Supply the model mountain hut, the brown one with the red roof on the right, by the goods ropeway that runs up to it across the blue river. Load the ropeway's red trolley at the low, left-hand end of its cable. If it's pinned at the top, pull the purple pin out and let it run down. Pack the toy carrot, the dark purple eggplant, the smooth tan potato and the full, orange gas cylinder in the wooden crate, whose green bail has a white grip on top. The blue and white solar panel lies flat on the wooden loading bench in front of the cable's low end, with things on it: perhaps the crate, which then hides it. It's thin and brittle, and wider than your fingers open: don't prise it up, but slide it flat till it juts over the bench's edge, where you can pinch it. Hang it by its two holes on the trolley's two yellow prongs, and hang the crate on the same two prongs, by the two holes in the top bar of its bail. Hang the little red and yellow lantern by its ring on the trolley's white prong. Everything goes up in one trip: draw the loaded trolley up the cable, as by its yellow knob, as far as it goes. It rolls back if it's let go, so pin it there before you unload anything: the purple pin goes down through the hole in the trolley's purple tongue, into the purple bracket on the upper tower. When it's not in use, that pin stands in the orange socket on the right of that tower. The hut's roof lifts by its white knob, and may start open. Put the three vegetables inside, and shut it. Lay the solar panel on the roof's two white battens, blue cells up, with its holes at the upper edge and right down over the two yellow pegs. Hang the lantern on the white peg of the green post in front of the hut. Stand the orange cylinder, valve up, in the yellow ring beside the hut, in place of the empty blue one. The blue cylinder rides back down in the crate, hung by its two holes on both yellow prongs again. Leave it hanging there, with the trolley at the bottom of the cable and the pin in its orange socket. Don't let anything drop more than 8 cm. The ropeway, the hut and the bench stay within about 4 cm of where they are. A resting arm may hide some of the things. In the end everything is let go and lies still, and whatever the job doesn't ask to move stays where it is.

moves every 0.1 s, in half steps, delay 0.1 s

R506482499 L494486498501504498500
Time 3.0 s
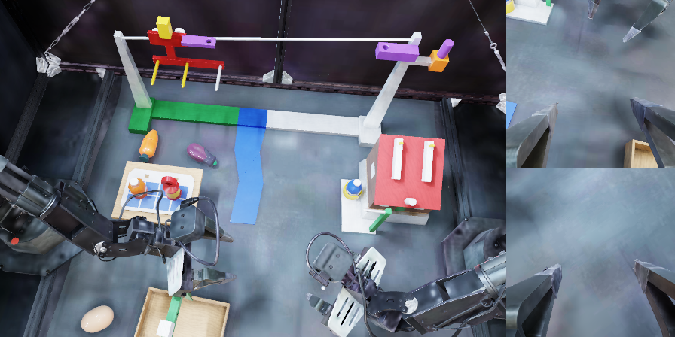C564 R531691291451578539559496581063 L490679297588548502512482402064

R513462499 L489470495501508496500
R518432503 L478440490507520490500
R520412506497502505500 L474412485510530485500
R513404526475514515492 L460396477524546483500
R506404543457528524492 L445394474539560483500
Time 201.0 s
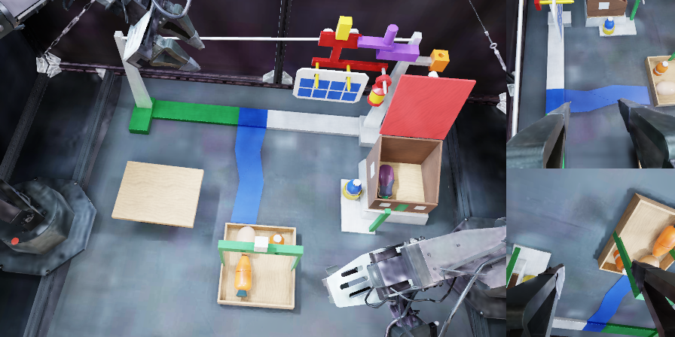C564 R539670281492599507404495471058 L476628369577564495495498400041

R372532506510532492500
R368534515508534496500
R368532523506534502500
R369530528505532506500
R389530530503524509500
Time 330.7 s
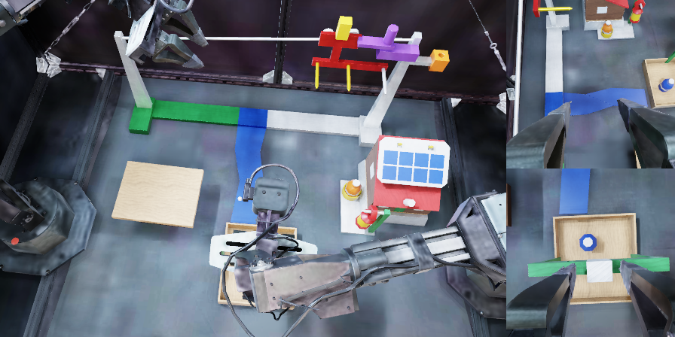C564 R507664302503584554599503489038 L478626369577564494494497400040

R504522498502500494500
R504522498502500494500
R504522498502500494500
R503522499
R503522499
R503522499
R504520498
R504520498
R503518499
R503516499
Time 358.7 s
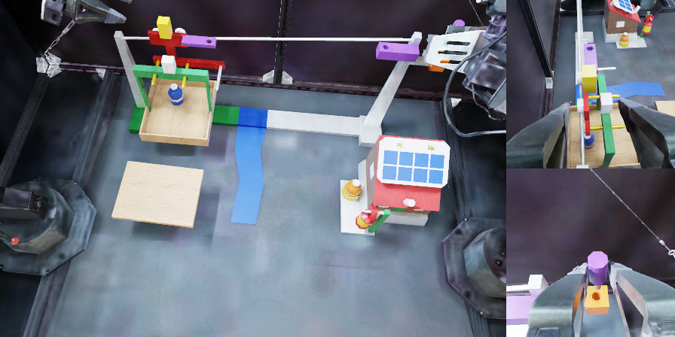C564 R590624385509535593600501490015 L444624391591540495495498400041

L496504502
L496504502
L496504502
L496504502
L498502503
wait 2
L499504502
hold
L502504501
hold
R499506497
R499510494
R501508496 L501504503
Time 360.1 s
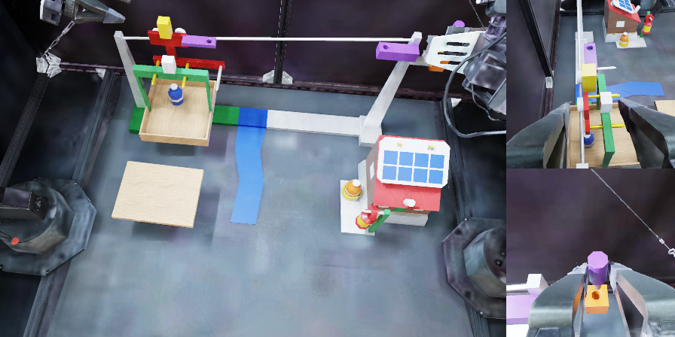C564 R590625385509535593599501490015 L443624391591540495495498400041

R499508497
R497510498
R497506498
R495508497
R497510498
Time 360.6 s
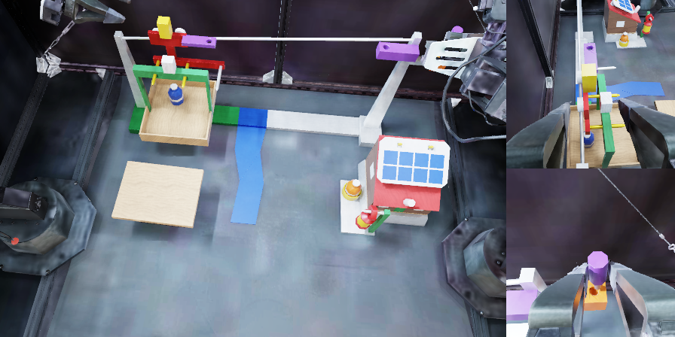C564 R590628384510535593599501489015 L443624391591540495495498400041

R494510498
R496512499
R497516498
R498516499
R498518499
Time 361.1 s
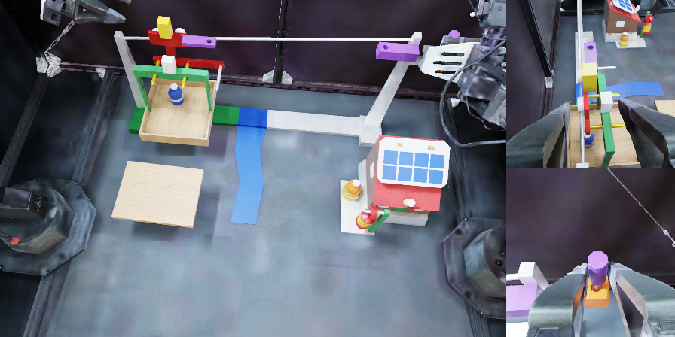C564 R590630384509535593599502490015 L443624391591540495495498400041

R500518500
R497514501
R497516501
R497516501
R498512499
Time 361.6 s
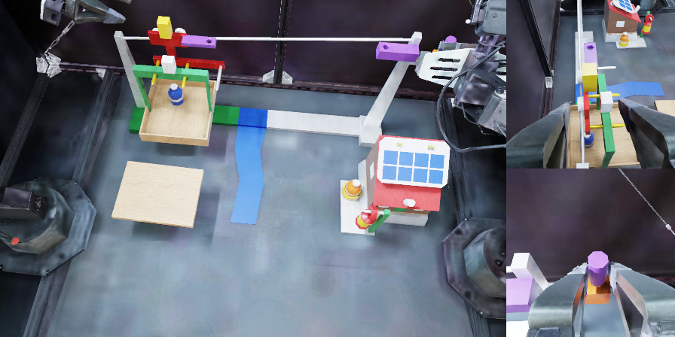C564 R590633384509535593599502490015 L443624391591540495495498400041

R498506499
hold
hold
hold
R497500501500500500523
R497500501500500500523
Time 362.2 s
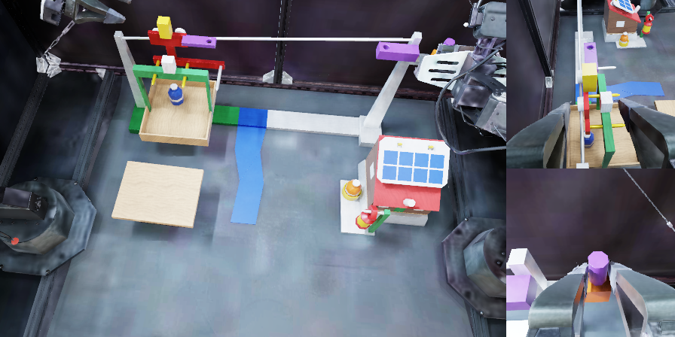C564 R590635384509535593599502490018 L443624391591540495495497400041

R497502501500500500515
hold
hold
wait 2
R496494485
R496488471
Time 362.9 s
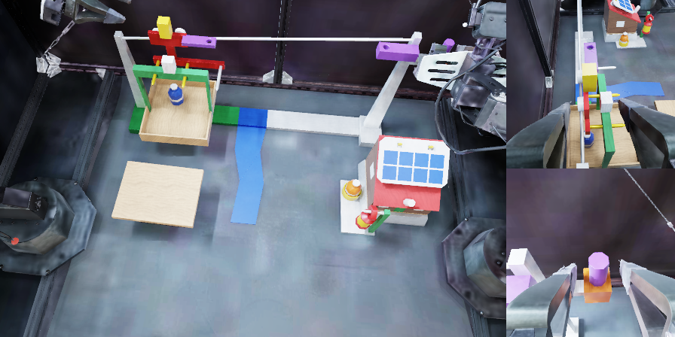C564 R590635384509535593599501489037 L443624391591540495495497400041

R495476448
R493466432
R495460423500498500508
R493456422500498500508
R492450427500500500513
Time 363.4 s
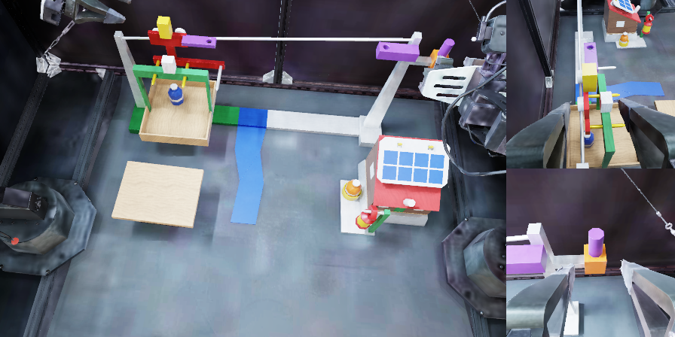C564 R589630372509535593599501490042 L443624391591540495495497400041

R492450431499500502509
R496460446499500502509
R498468460
R499480480
R500488493
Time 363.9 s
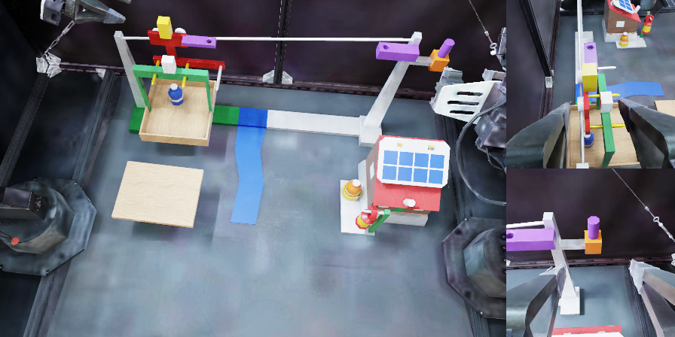C564 R587622360510535593599501489056 L443624391591540495495497400041

R499492497
R498492499
R498494499
R498494499
R498494499
R498494499
R498494499
R498494499
R498494499
R498494499
R498496499
R497496498
R498496499
R498496499
R498496499
hold
R498496499
R498496499
R498496499
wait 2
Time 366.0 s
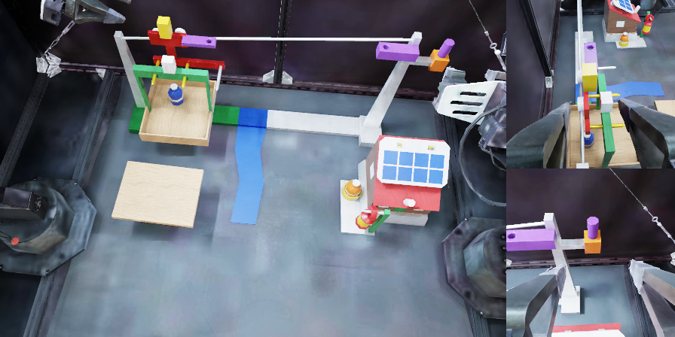C564 R588621359509535593599501489056 L443624391591540495495497400041

hold
hold
hold
hold
hold
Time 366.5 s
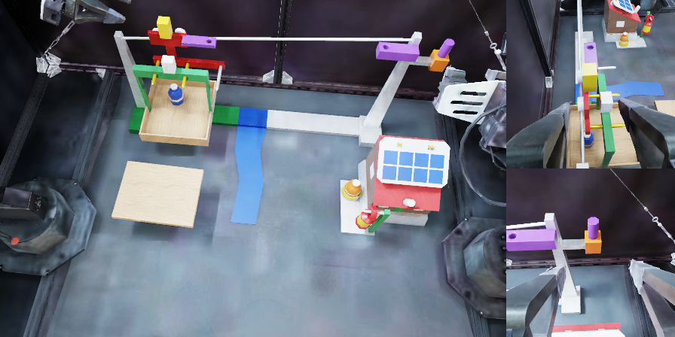C564 R587621359509535593599501490056 L443624391591540495495497400041

hold
hold
hold
hold
hold
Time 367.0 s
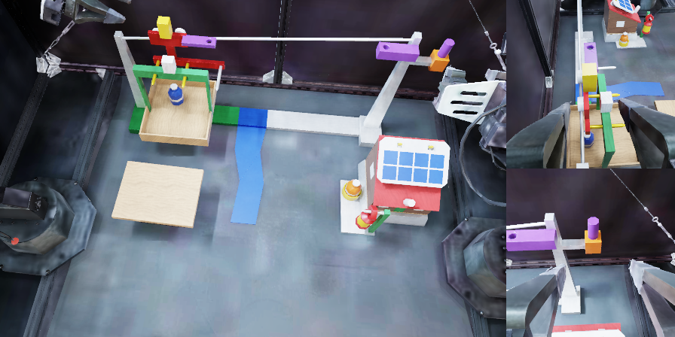C564 R587621359509535593599501490056 L443624391591540495495497400041

hold
hold
hold
hold
hold
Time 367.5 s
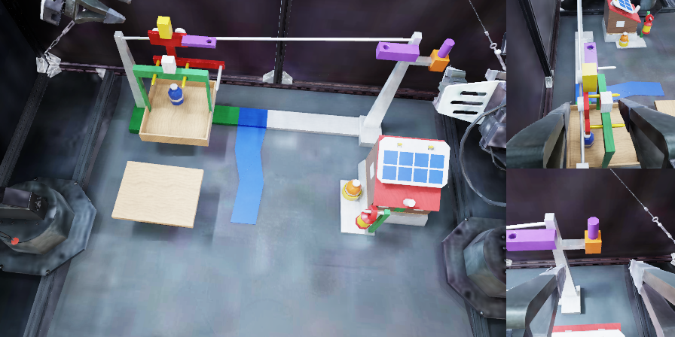C564 R587621359509535593599501490056 L443624391591540495495497400041

done
